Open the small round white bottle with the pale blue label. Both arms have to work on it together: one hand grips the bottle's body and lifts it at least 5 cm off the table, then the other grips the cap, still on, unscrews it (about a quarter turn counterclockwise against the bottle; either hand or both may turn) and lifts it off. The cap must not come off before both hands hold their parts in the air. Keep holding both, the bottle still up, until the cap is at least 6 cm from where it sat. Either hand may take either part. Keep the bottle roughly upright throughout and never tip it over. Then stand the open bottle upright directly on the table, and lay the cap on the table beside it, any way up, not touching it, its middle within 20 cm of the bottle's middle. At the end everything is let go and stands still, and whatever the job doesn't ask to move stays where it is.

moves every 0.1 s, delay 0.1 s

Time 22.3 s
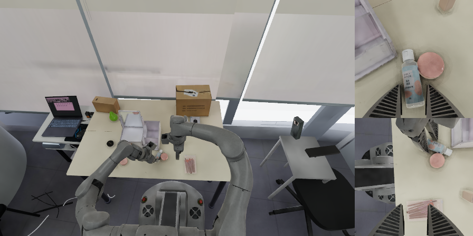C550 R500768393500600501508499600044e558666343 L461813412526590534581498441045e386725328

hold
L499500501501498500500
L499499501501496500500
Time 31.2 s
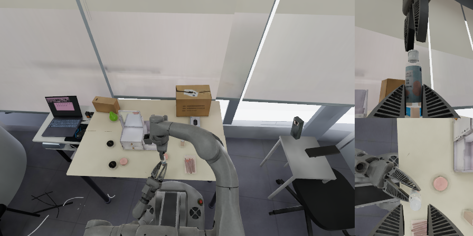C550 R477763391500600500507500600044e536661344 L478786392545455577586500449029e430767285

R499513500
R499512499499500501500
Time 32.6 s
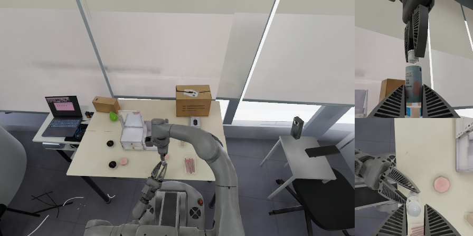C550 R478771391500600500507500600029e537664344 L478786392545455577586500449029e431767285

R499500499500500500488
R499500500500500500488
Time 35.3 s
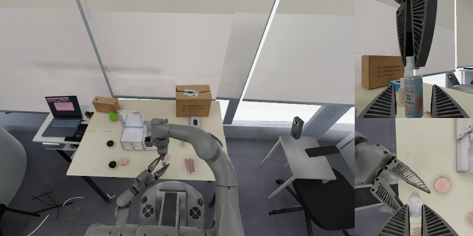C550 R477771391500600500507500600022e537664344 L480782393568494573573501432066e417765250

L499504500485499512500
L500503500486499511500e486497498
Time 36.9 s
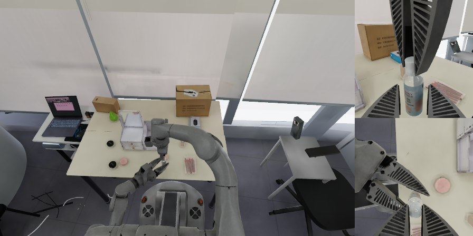C550 R477771391500600500507500600022e537664344 L480784394563531571574500433049e411764250

L501499500500500499488
L501500499500500499488
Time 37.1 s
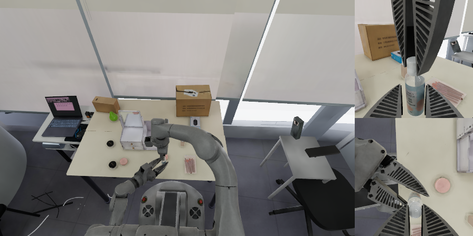C550 R477771391500600500507500600022e537664344 L480784394563531571574501433040e411764250

L501500499500500500488
L500500500500500500488
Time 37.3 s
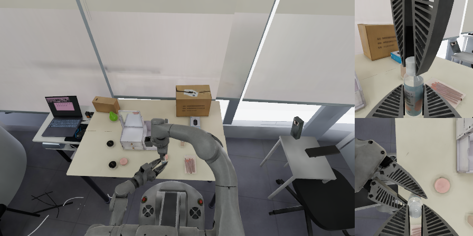C550 R477770391499600500507500600022e537664344 L480784394564531571574500433033e411764250

L500500500500500500488
L500500500500500500488
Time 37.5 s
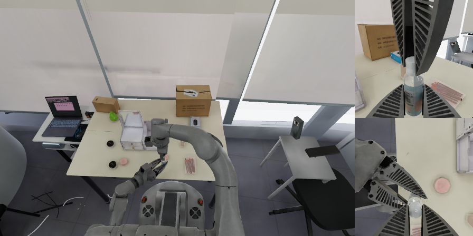C550 R477770391499600500507500600022e537664344 L480784394564531571574500433032e411764250

L500500500500500500494
L500500500500500500494
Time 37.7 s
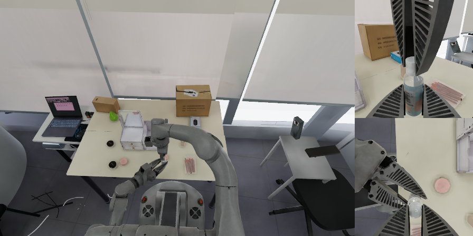C550 R477770391499600500507500600022e537664344 L480784394564531571574500433032e411764250

R500500499500487500500 L500500500500500500494
R500500499500474500500 L500500500500500500504
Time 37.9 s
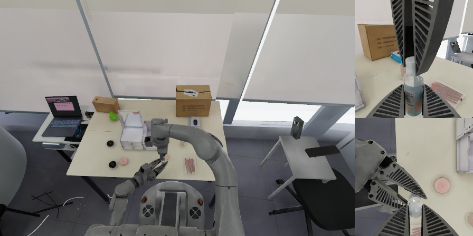C550 R477771391500600500500500600022e537663344 L480784394564531571574500433032e411764250

R500500499500459500500
R500499499500447500500
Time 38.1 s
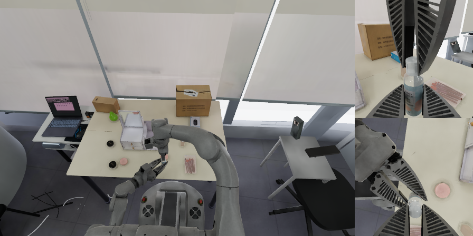C550 R477771391500600500480500598022e539662344 L480784394563531571574500433032e411764250

R500499499499443501500
R500499498499443501500e517512504
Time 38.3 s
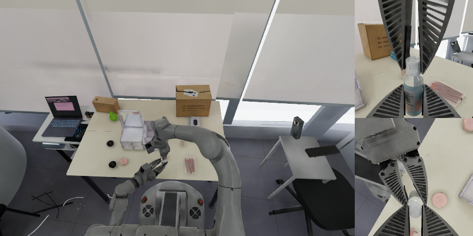C550 R477770391500600500437500577022e544661344 L480784394563531571574500433032e411764250

R500500498499442500500e510518505 L500501500
R501502497499442500500 L500503499
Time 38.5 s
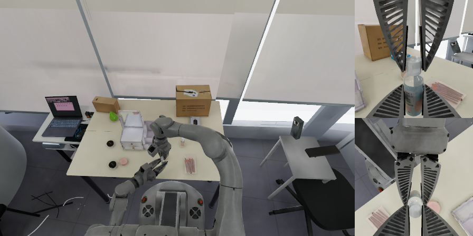C550 R477770391500600500416499555022e545663344 L480784394564530571574500433032e411764250

R501502497499450500500 L500504500
R501503497499457500500 L500503500
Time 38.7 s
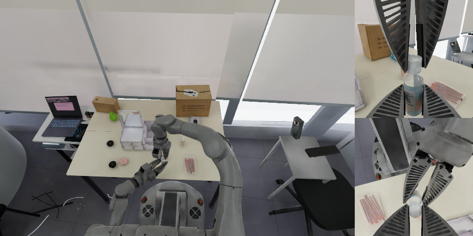C550 R477770391500600500402499521022e545667345 L480784394564530571574500433032e411764250

R501498497499477500500 L500502500
R501492497499494500500e495489497
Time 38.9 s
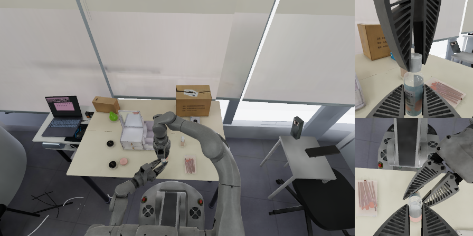C550 R477769391499600500400499493022e544669346 L480785394564530571574500433032e411764250

R501488498e495482495
R499485499 L497502501
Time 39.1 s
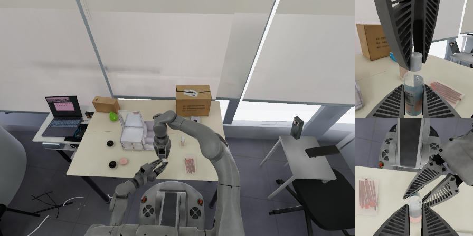C550 R478768391499600499400499493022e543668346 L481785393564530570574500433032e411764250

R499488499 L497502501
R500491500 L498501501
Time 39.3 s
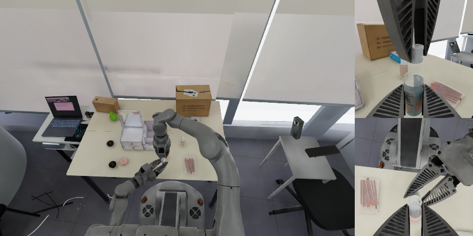C550 R478766390499600499400499492022e542666345 L480785394564530571574500433032e411764250

R500492500e495487496
R499492500e494485495
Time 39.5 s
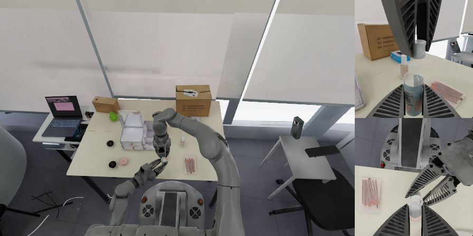C550 R478765390500600499400500493022e542664345 L480785394564530571574500433032e411764250

R497490501
R497492501
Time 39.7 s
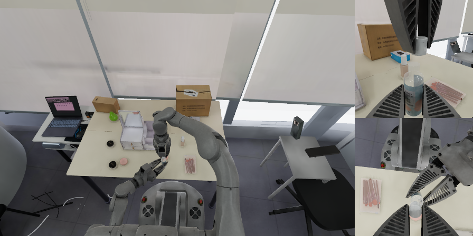C550 R478763390500600499400500493022e541662344 L480785394564530571574500433032e411764250

R498494500
R499496500
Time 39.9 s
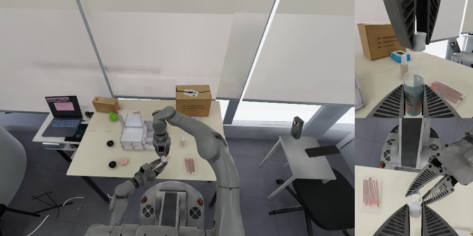C550 R478762390500600499400500492022e541661344 L480785394564530571574500433032e411764250

R499497500e497493497
R499498500e497494498
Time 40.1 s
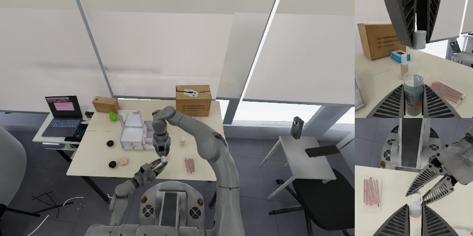C550 R478762390500600499400500493022e541661344 L480785394564530571574500433032e411764250

R498497500
R498498499
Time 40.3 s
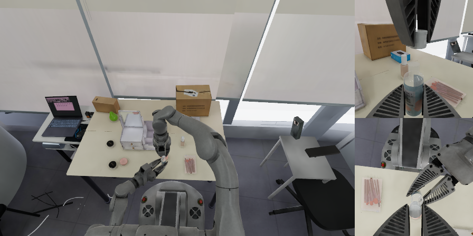C550 R478761391500600499400500492022e540660343 L480785394564530571574500433032e411764250

R498499499
hold
hold
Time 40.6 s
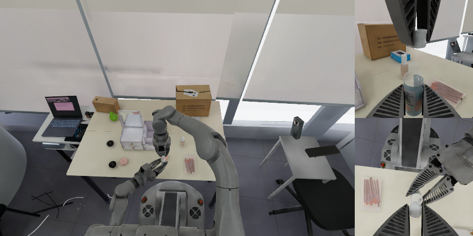C550 R478761390500600499400500492022e540659343 L480785394564530571574500433032e411764250

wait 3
R512499501
R525498503
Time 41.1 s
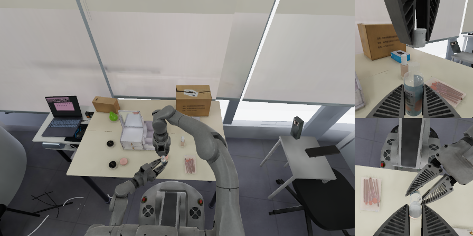C550 R478761390499600499400499492022e541659343 L480785394564530571574500433032e411764250

R535501507
R537505508
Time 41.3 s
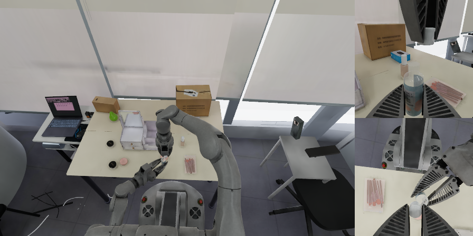C550 R483761390499600499400499492022e545658342 L480785394564530571574500433032e411764250

R534505506
R527515505
